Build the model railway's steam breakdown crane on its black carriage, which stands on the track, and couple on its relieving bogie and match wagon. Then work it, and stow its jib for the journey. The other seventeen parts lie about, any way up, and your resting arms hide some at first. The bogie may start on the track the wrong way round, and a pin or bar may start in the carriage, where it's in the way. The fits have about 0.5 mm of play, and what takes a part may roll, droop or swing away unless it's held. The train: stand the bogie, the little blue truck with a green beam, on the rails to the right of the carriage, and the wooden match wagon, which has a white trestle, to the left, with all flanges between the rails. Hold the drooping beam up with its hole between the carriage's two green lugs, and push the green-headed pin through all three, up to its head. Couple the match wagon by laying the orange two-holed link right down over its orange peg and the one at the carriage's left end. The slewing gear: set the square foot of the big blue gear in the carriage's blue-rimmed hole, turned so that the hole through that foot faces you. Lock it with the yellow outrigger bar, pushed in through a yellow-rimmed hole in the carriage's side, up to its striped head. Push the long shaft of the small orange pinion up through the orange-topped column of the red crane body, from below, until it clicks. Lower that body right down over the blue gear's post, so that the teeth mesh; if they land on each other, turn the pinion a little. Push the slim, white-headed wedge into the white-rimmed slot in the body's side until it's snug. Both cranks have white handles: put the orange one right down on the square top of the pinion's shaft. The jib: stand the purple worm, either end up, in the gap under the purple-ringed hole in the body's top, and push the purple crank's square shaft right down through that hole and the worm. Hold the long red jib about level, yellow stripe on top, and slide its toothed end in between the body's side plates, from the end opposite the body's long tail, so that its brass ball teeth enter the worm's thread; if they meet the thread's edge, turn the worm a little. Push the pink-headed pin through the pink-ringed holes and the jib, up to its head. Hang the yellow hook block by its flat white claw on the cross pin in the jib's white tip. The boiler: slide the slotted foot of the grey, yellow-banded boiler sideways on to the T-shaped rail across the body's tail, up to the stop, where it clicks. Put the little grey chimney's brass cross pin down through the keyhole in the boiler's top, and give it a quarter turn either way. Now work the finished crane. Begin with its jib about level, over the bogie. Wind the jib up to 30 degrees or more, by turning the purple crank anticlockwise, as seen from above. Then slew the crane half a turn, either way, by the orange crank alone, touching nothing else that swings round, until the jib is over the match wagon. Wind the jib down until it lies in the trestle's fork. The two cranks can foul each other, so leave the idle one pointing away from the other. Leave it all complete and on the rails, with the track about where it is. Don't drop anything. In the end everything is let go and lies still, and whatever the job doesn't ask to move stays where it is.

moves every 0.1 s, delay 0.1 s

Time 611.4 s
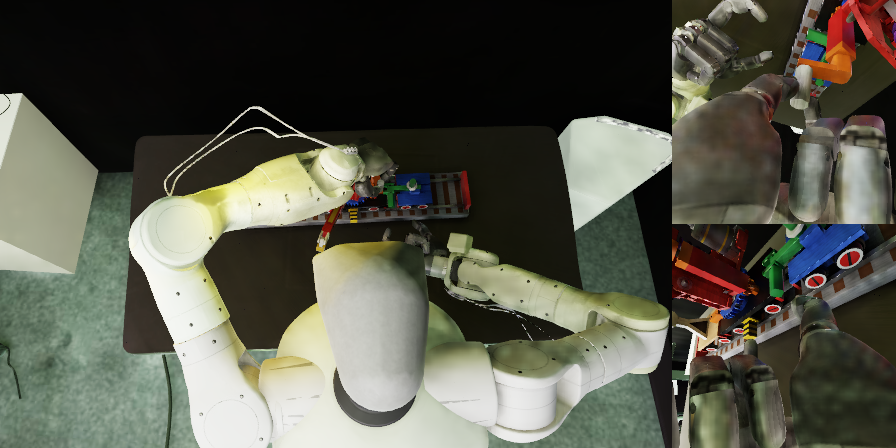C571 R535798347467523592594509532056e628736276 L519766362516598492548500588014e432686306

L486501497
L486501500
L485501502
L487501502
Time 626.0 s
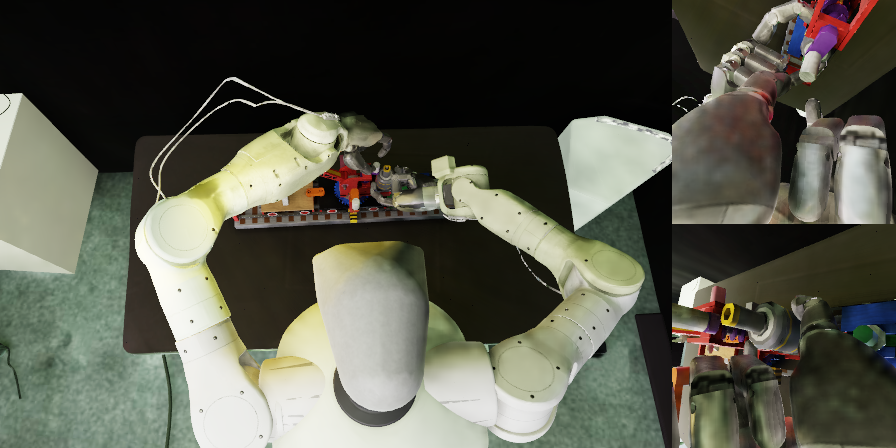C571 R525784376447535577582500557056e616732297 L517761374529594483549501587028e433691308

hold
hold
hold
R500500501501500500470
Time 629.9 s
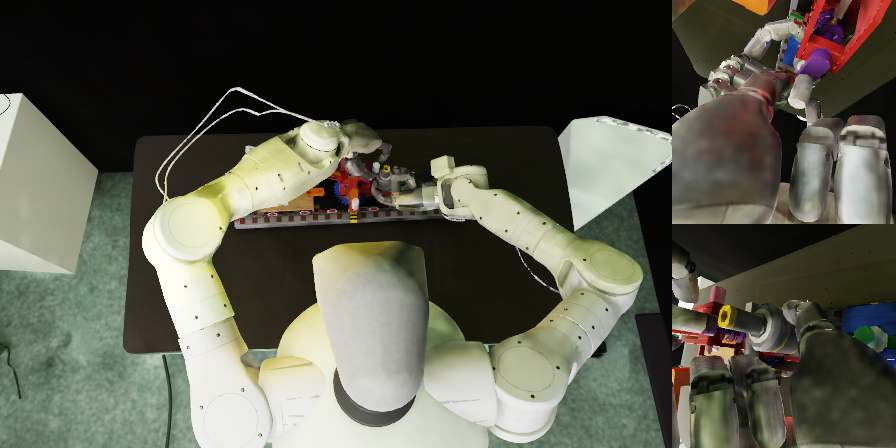C571 R525785376447535577582500557040e616732298 L517769374529594483549501587028e434695310

hold
hold
L500501500500500499477
L500500500500500499477
L500500500500500500494
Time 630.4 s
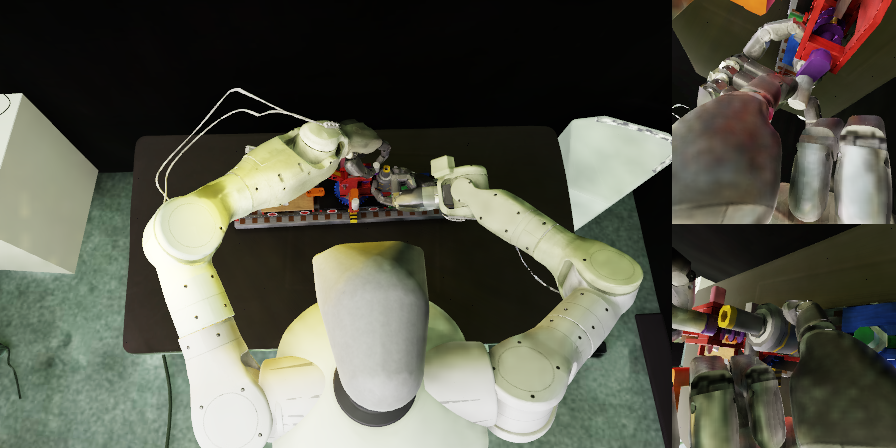C571 R525785376447535577582500557040e616732298 L518769374530594483549500587015e434696310

L500500500500500500495
L500500500500500500495
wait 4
L498500496
L497500492
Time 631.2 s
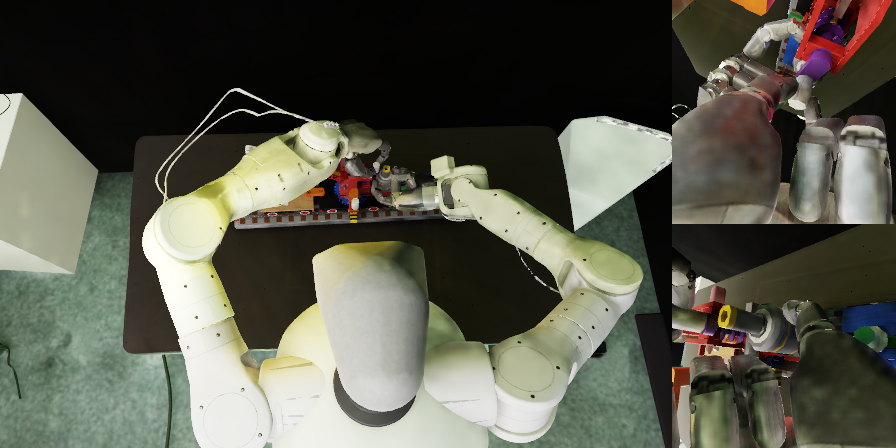C571 R525785376447535577582500557040e616732298 L517769374530594483549501587015e433695309

L495500492
L493500493
L492500494
L491500496
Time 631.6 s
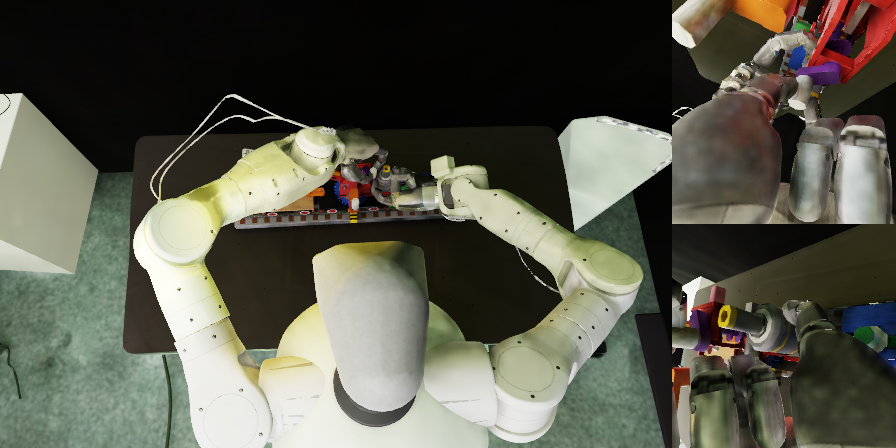C571 R525785376447535577582500557040e616732298 L515769370530594483549500587015e430694308

L490500498
L490500499
L490500501
L490500502
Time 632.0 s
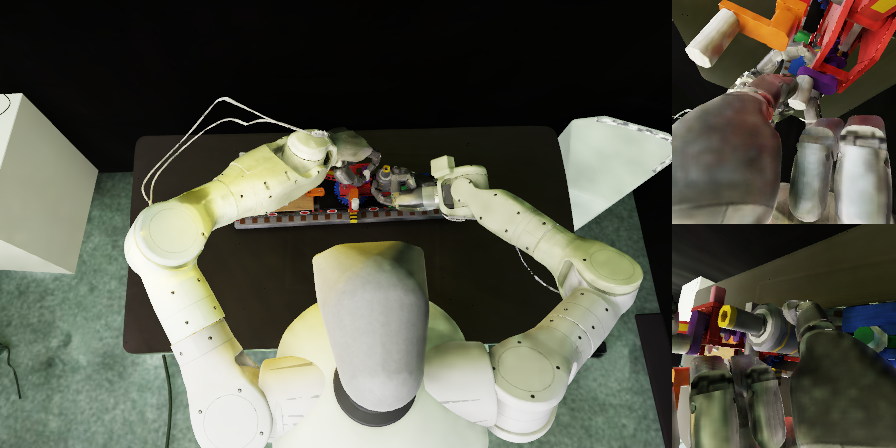C571 R525785376447535577582500557040e616732298 L511769370530594483549501587015e427694307

L491500504
L492500506
L494500507
L495500508
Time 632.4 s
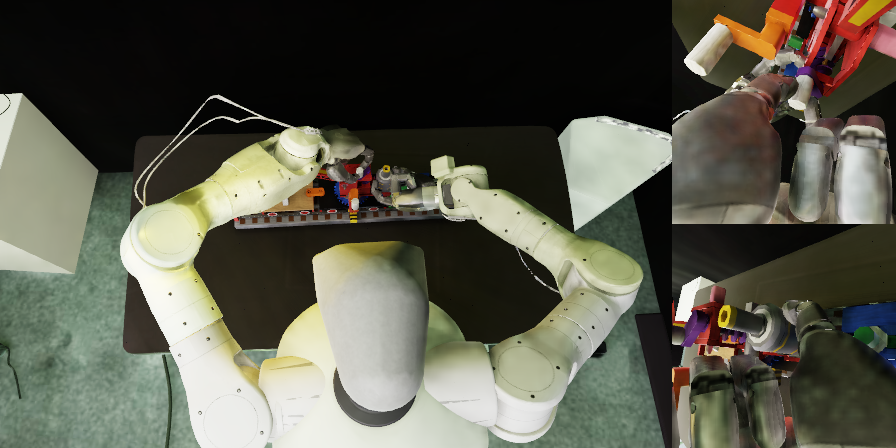C571 R525785376447535577582500557040e616732298 L507769372530594483549500587015e427694306

L497501508
L498501509
L500500509
L501500509
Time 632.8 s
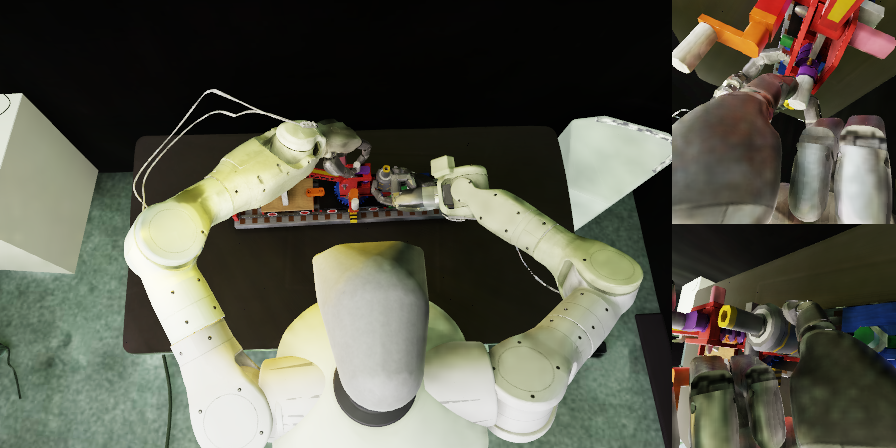C571 R525785376447535577582500557040e616732298 L507769376530594483549500587015e428695307

L504501509
L505500508
L507500506
L508500506
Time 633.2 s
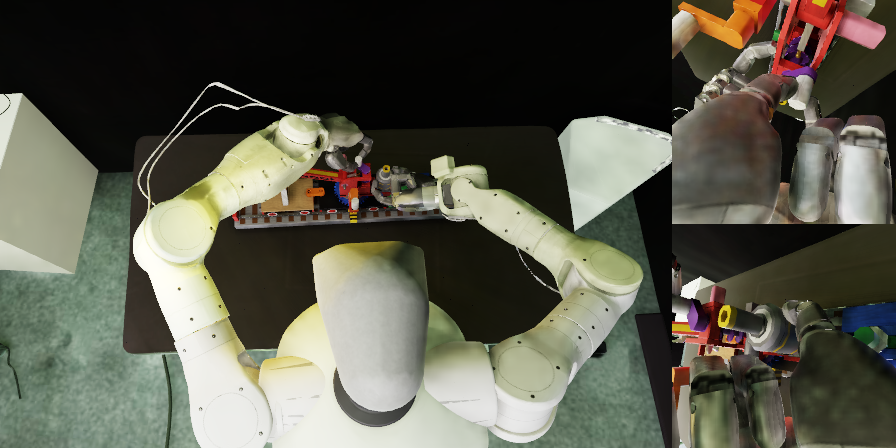C571 R525785376447535577582500557040e616732298 L508769379530594483549501587015e431696309

L509500504
L509500503
L506500501
L506500500
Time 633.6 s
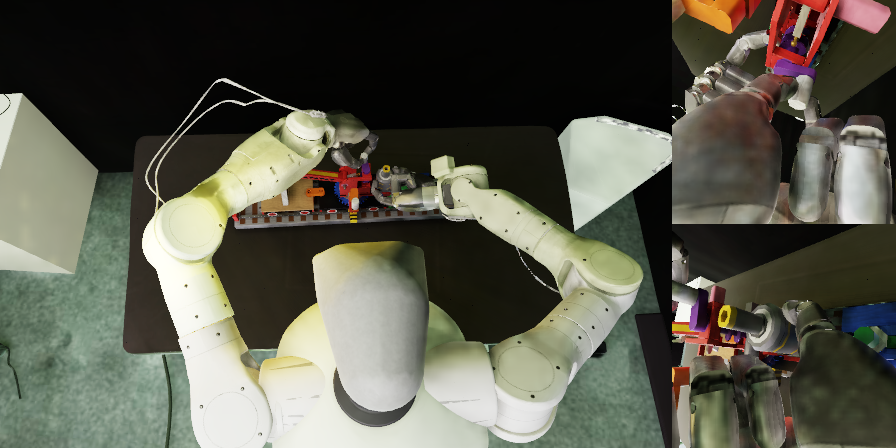C571 R525785376447535577582500557040e616732298 L511769380530594483549501587015e434697310

L507500499
L507500499
L506500498
L506500497
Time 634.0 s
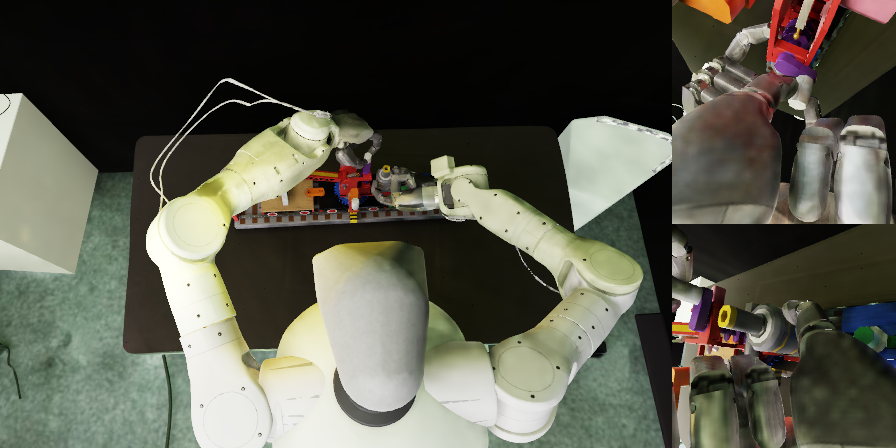C571 R525785376447535577582500557040e616732298 L513769380530594483549500587015e435697310

L506500497
L505500497
L504500497
L503500497
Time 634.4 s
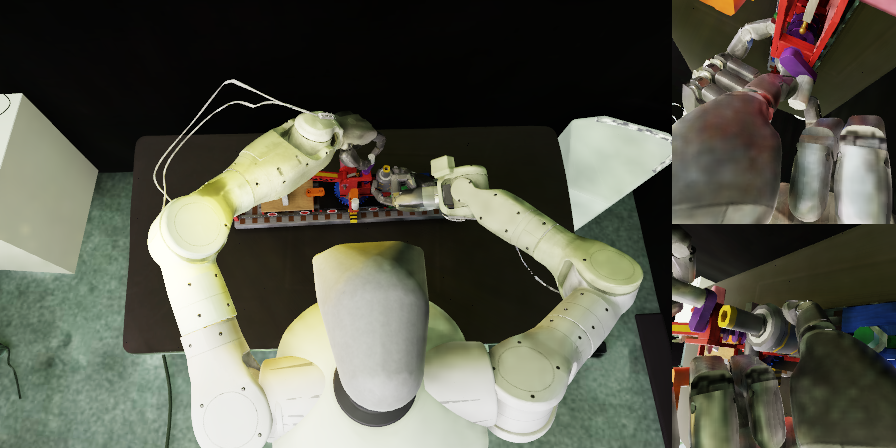C571 R525785376447535577582500557040e616732298 L515769379530594483549500587015e436697311

L503500496
L503500496
L502500497
L502500498
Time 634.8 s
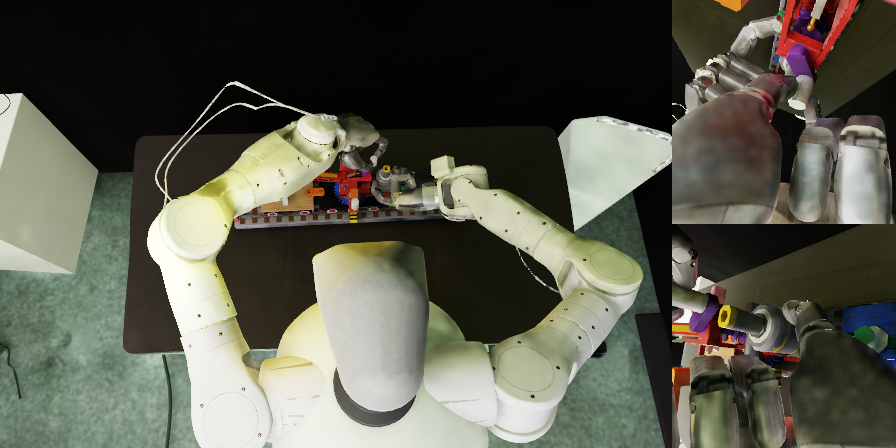C571 R525785376447535577582500557040e616732298 L516769378530594483549500587015e436697311

L501500497
L501500496
L501500496
L501500497
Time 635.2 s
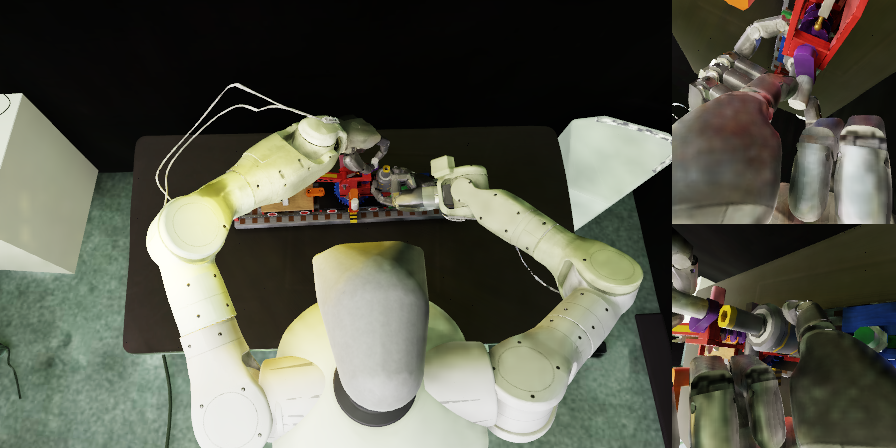C571 R525785376446535577582500557040e616732298 L517769377530594483549500587015e435696310

L501500497
L501500498
hold
hold
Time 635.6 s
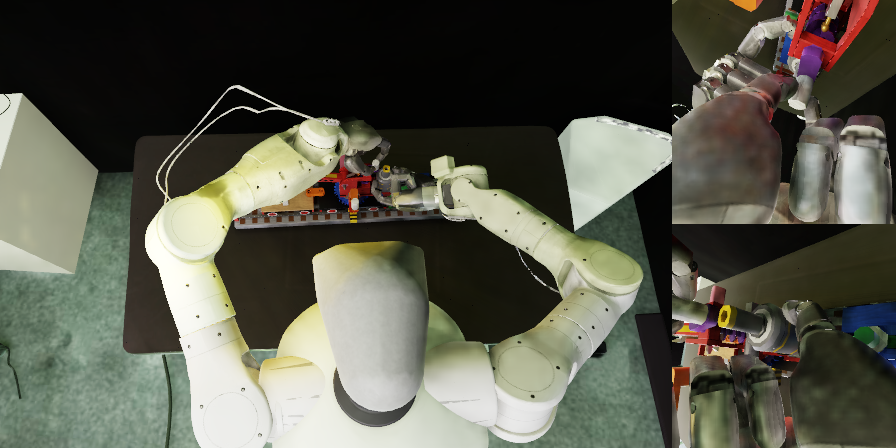C571 R525785376447535577582500557040e616732298 L517769376530594483549501587015e435696310

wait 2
L500500498
L500500497
L499500496
L499500496
L499500497
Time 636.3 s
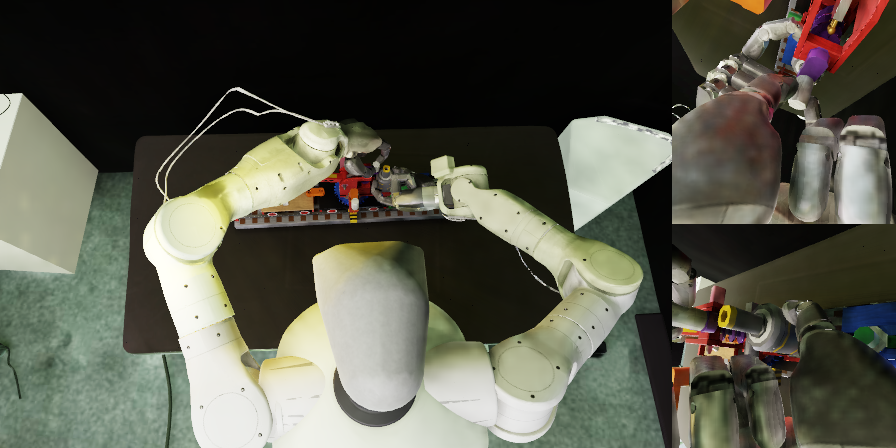C571 R525785376447535577582500557040e616732298 L517769374530594483549500587015e434696310

L499500498
L499500498
L499500498
L498500497
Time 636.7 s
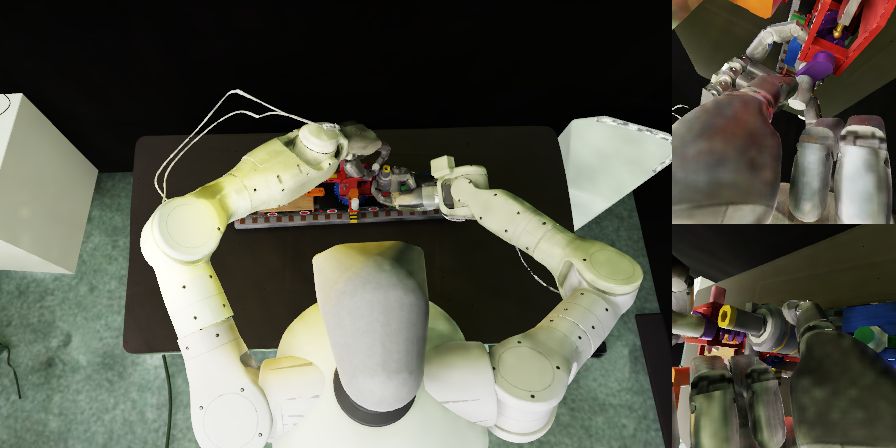C571 R525785376447535577582500557040e616732298 L517769373530594483549501587015e433695309

L498500497
L498500497
L498500498
L498500498
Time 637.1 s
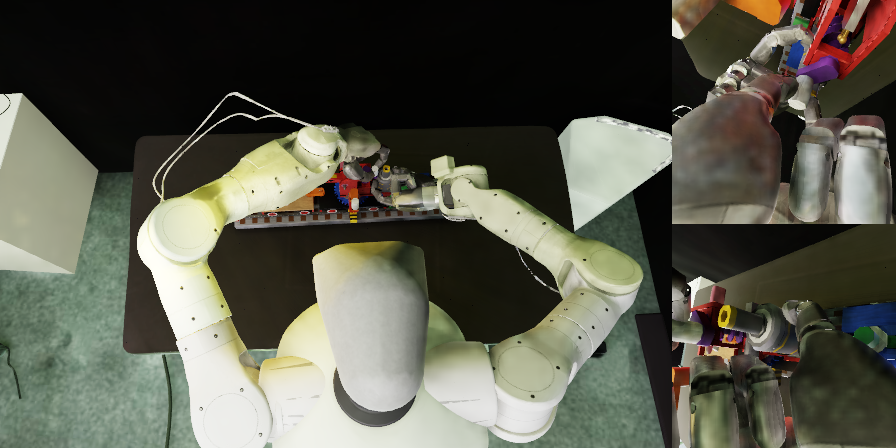C571 R525785376447535577582500557040e616732298 L517769372530594483549501587015e432695309

L498500498
L497500498
L497500498
L497500498
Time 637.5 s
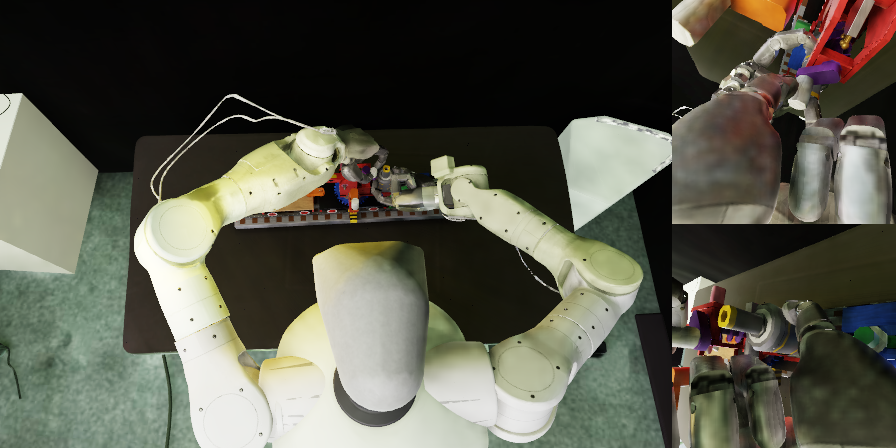C571 R525785376447535577582500557040e616732298 L516769371530594483549501587015e431694308

L498500499
L497500499
L497500499
L496500499
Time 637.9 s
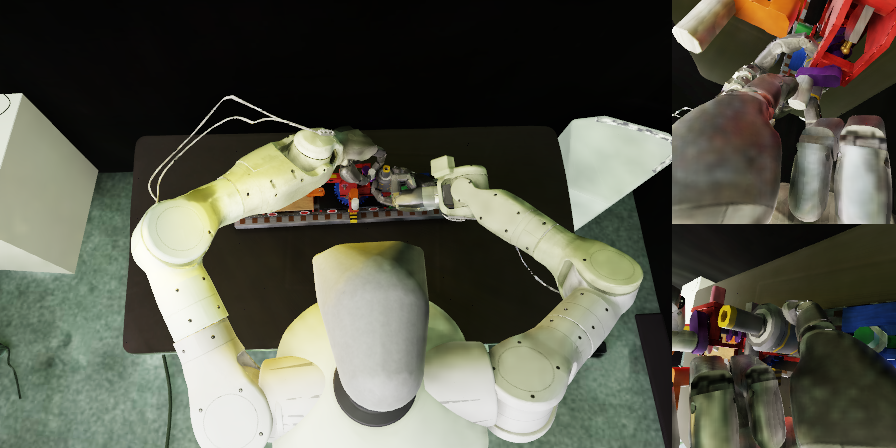C571 R525785376447535577582500557040e616732298 L515769370530594483549501587015e430694308

L496500499
L496500499
L497500499
L497500500
